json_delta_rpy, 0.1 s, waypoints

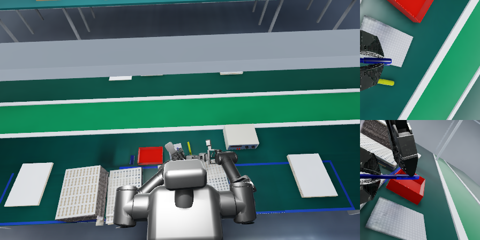R 416 -15 110, 14 95 -28, 47 -31 -83, 7. L 461 26 136, 67 1 -74, 38 -86 33, 11. Camera -132 3 1427, 56 0 -83, -3 -100 -2

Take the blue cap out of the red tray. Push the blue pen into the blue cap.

{"right": {"position": {"x": -0.2, "y": 0.2, "z": 0.2}, "rotation": {"roll": 0.5, "pitch": 0.4, "yaw": 0.4}, "grip": 0.00}, "left": {"position": {"x": 1.5, "y": 2.0, "z": 0.5}, "rotation": {"roll": 0.2, "pitch": -0.1, "yaw": 0.0}, "grip": 0.00}}
